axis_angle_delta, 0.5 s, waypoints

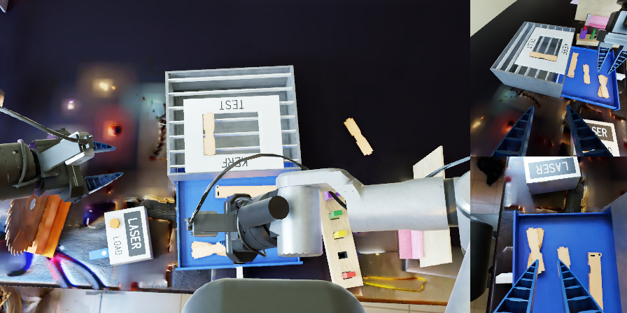R 256 27 78, -2 44 -90, 100 7 1, 26. L 364 226 187, 28 -75 -60, -94 -34 0, 45. Camera 134 2 1142, 25 1 -97, 2 -100 0

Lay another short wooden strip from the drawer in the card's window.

right position: -1.7 -0.4 -1.9; rotation: -0.12 0.03 0.99 9.6; gripper: 2.5
left position: 0.0 0.1 0.0; rotation: -0.16 0.56 -0.81 0.4; gripper: 4.6
